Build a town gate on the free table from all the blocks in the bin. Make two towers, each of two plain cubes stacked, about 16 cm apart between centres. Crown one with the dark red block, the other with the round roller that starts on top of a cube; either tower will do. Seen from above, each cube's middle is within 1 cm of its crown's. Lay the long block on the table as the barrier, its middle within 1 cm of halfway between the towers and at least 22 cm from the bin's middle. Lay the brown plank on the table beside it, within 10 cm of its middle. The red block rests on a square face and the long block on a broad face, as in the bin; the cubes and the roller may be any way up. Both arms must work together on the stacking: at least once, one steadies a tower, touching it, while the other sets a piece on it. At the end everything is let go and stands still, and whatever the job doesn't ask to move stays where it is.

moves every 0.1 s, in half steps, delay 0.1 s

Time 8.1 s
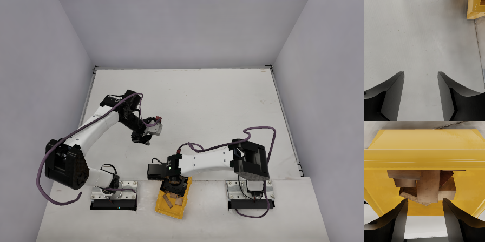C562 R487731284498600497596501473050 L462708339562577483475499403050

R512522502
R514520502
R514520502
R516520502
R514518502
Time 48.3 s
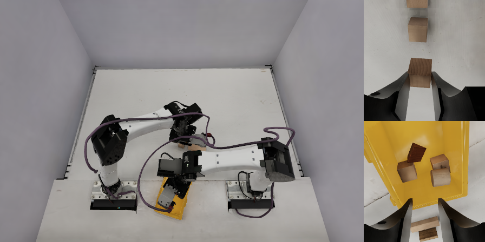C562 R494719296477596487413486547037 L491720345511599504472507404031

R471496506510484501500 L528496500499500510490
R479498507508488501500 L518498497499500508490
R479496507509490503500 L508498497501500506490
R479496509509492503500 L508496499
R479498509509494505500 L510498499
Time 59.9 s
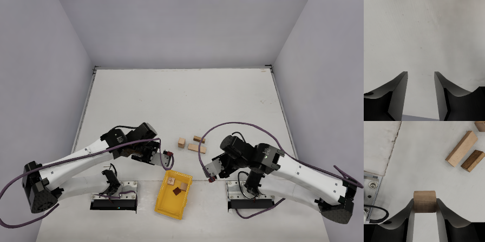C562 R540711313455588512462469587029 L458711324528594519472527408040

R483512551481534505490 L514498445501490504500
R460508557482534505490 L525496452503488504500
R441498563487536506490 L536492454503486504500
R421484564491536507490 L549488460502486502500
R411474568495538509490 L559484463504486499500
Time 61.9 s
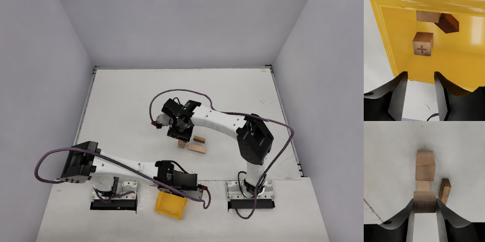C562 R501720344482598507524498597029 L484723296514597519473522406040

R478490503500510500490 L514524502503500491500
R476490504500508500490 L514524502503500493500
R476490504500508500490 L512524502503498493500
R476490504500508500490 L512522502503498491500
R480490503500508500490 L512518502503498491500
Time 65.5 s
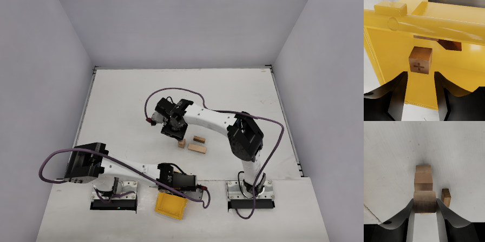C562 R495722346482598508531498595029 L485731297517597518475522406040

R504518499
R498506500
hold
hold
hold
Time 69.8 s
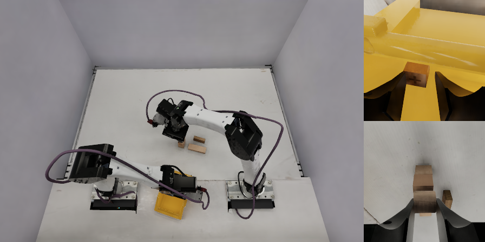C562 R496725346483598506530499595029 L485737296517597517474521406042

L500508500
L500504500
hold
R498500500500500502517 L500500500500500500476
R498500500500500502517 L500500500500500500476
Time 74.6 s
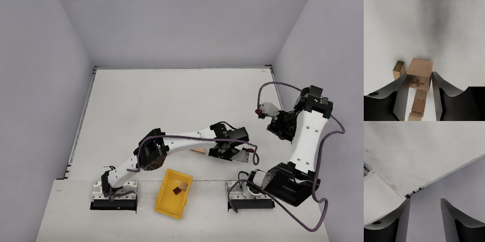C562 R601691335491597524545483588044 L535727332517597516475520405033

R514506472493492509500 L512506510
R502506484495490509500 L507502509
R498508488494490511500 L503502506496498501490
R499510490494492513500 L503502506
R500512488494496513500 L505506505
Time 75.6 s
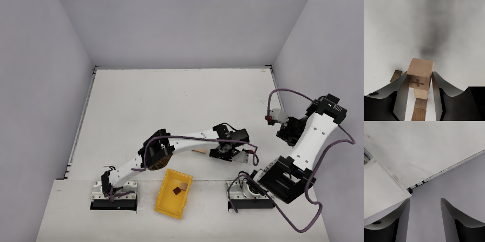C562 R608692329489597522545485588044 L536733333514598514474518405033

R488510500494494513500 L509496505
R488510500496496511500 L509494505
R488508500496496511500 L509492505
R488508500496496511500 L509492505
R490508499496498511500 L509492505
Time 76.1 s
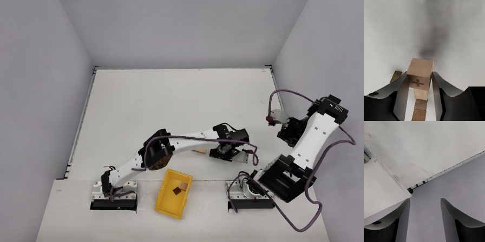C562 R608692329487597521544487589044 L536733333514598514474517405033

R492504501497498509500 L505494505
R496500501 L502496502
R498496500
R500494500
R502496502
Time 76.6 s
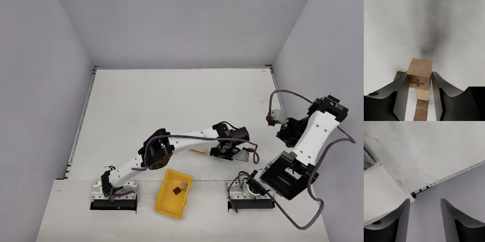C562 R607694329482597518543491590044 L537732334516598513474517405033

R502496502
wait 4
L504506499507500503490
L506512499511500504490
L506518501511500504490
L504522501511500504490
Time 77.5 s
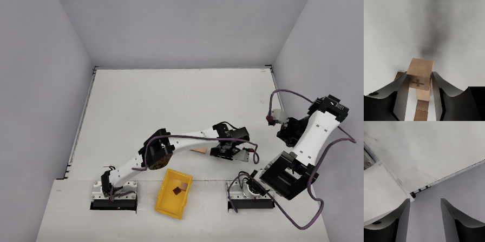C562 R607693329482597519543490590044 L537733334515598514474518405033

L504522499509500503490
L504520499506500501490
L500524500
L496526499
L494528499
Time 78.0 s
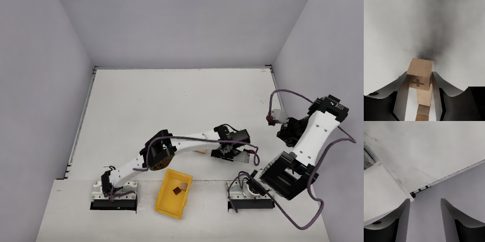C562 R607693329483597519543490590044 L538735334516597517474520406033

L494522499
L494520499
L492516499
L491516497503498506490
L491516497503498506490
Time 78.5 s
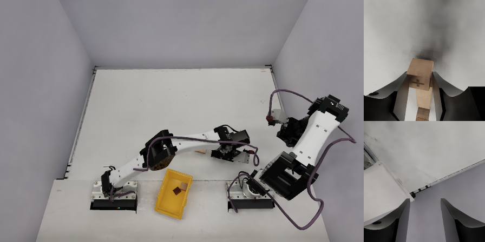C562 R607693329483597519543490590044 L539736334516597517474521406033

L490516498503498506490
L491514497
L493510497
hold
hold
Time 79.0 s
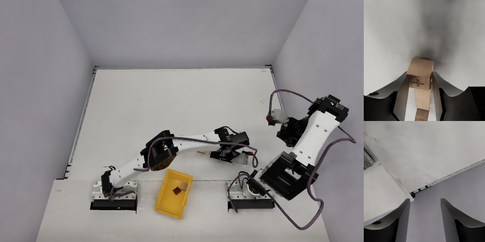C562 R607693329483597519543490590044 L537739334514597518473521406033

hold
hold
L500498500500498500515
L500498500500500500515
L500498500500500500513
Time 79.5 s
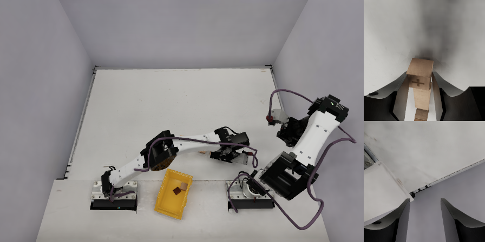C562 R607693329483597519543490590044 L537739334514597518474521406040

hold
hold
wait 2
R496484503505500493500 L500480500
R491468505512502488500 L498462498
R481468509512502486500 L498432498499500496500
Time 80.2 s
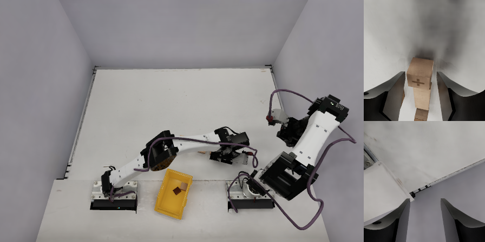C562 R607692329484597520543489589044 L537738334513597518474521406047

R472474512508502489500 L500406500503500491500
R466490515503504493500 L500386498504500487500
R460506516498506498500 L495372491503500479500
R454514519496508499500 L493362481504502471500
R445522514494510501500 L484378472502502469500
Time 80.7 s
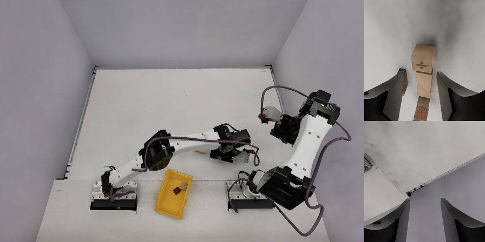C562 R600688331489596525542482589044 L536729334515597519474522406047

R441530509490512503500 L481404464500502472500
R442532503490514503500 L484434462498502472500
R442530503490514503500 L486454458496502472500
R439530499492514501500 L483460456494504471500
R439528499494514501500 L485452454493504467500
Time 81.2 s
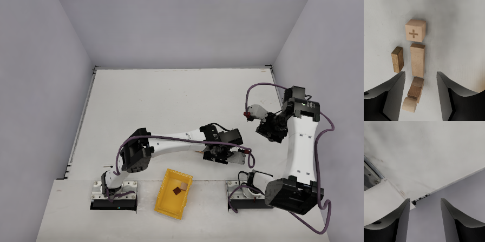C562 R588690334489597522543485589044 L528718327524595519476525406047

R439530497494514501500 L487446451492504463500
R441528497494514501500 L486446449494504460500
R441528497494514501500 L484450444492504461500
R439528497494514501500 L481454440492504461500
R439528495496514501500 L478456436490504461500
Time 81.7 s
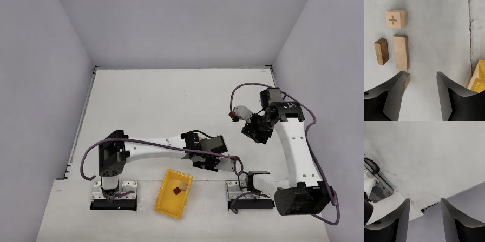C562 R575693333488597520545488589044 L519715318536592515477525406047

R437530495496514501500 L476454435490504459500
R436530493496514499500 L474454431490504459500
R434530494496514499500 L474454431488504457500
R432532494494514499500 L471458429488504457500
R430536494494516499500 L472464431488504459500
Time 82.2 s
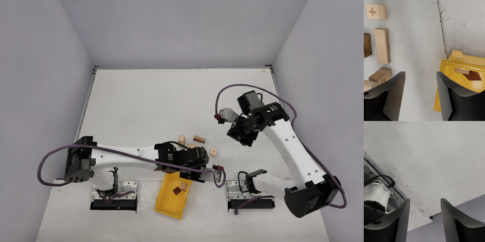C562 R561696331487598518546490588044 L508711306551585510478524405047

R428536491494516499500 L470476432488504459500
R426536489494516501500 L472488431488502461500
R427536483494516501500 L479512442489502465500
R428538480494516501500 L489528453491500469500
R452532487496514499500 L506518475494498475500
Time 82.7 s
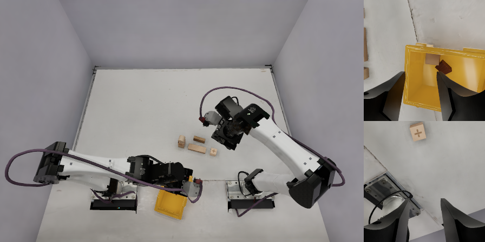C562 R547700328487598514549494587044 L497713292564577503478522405047

R457532486496512499500 L519520489497496478500
R466530487498512498500 L530510498497496478500
R465532483498508498500 L530516500497496480500
R472530486498506498500 L524518498498498484500
R479530493498506498500 L522516499498498486500
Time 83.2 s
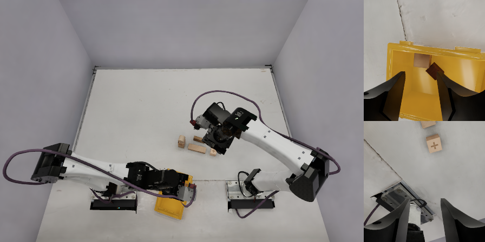C562 R538703325486598512553497585044 L496721290567574502480521404047

R485532496499506496500 L522510501500500486500
R487532496 L522506501500500486500
R489532494499502496500 L522504501500500488500
R489530496 L520504501500500488500
R491530497 L520504501500500488500
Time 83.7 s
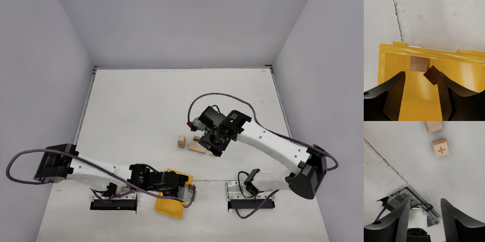C562 R535705323485598512556498583044 L496726290568573502480521404047

R491530497499502496500 L516506502501500490500
R494526499 L516500502501500490500
R496524499 L516494502501500490500
R500520500 L516490502501500490500
R502520500 L516490502501500490500
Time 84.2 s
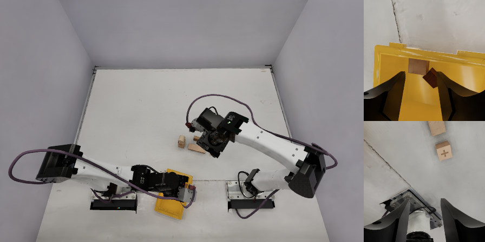C562 R533707323485598512557499582044 L497728290569572502481521404047

R504520499 L514490502499500492500
R504518499 L512492500499500492500
R504516499 L508494501
R500508502 L504498499
R500504502
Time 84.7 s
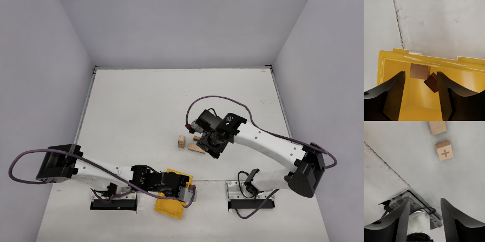C562 R534709322487598511557498582044 L498727290572570502482522404047

hold
hold
hold
hold
L501506504500500502506
L505512509500500502506
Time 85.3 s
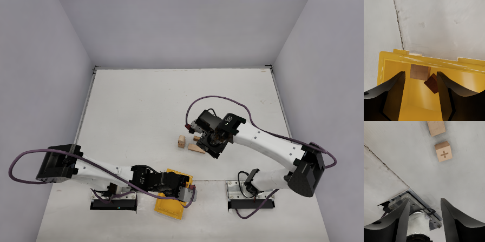C562 R533709323487598512557497582044 L499727290572569502482522404047

L505520507500500502505
L505524507
L502526502
L504522501
L506516501
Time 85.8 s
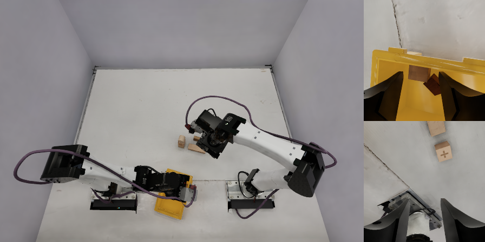C562 R533709323487598512557497582044 L498732291570571503482522404053

L510512501
L510510501
L508510501
L506512501
L506514501
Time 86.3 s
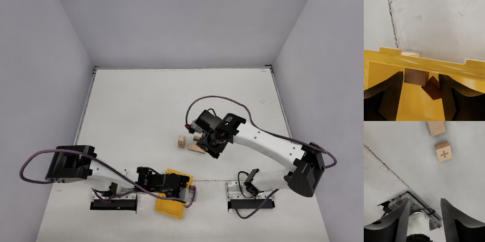C562 R533709323487598512557497582044 L498736291571571503482522404053

L506510501
L504506501
L506500501
L506496501
L504498501
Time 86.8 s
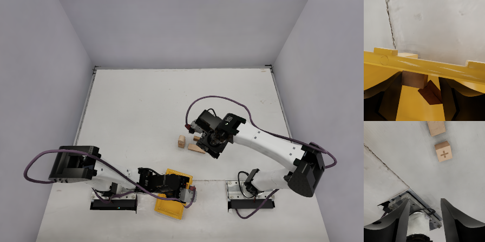C562 R533709323487598512557497582044 L499737291571570503482522404053

hold
hold
hold
hold
hold
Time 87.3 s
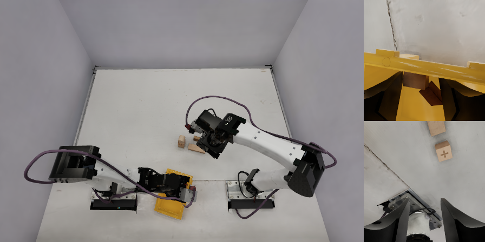C562 R534709323487598512557497582044 L499737291572570503482522404053

L502500500500500500465
L502500500500500500465
L502500500500500500474
L500500500500500500487
L500500500500500500487
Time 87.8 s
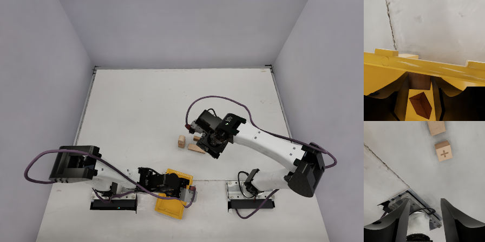C562 R534709323487598512557497582044 L499737291572570502481522404032

L500500500500500500487
R500484488498500502500 L496488503
R504466475 L493476505500500502490
R509462450501500508500 L491456507
R508462432504502514500 L491436509
R508472420505506518487 L499418506
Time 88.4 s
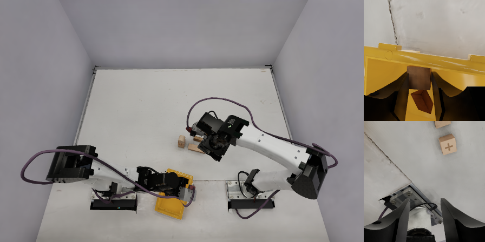C562 R535706318486598512555498584044 L498735292571570503482522404032

R513490413502510516487 L496414503
R518506414499512510491 L490418499
R515508423499514508500 L486420498499502508490
R511508436501516508500 L481420505499500508490
R508506446503520508500 L477418511499500508490
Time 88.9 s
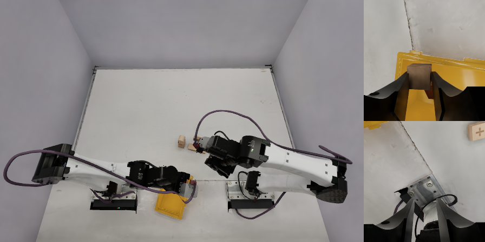C562 R537704300474596513551503586032 L500718293574568502482523404032

R507506454503520506500 L468426527499500508490
R506506459505520505500 L463432536499500508490
R505506465505520505500 L454452547499502508490
R503504465507520507500 L451466552499504508490
R502504469507520507500 L450480556497506507490
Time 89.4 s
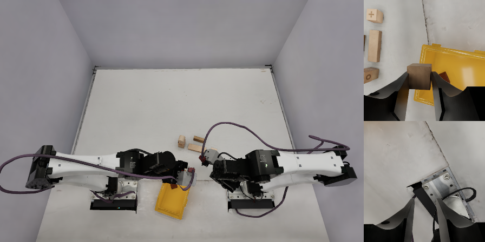C562 R539704289468594513552505586032 L497706300573568505486522404032

R500504470507520507500 L454486555497508507490
R498504472507522509500 L459490553498510502490
R496506474507522509500 L463490550498512500490
R494506473507522509500 L469490549498512498490
R494506473507522509500 L471492551498512498490
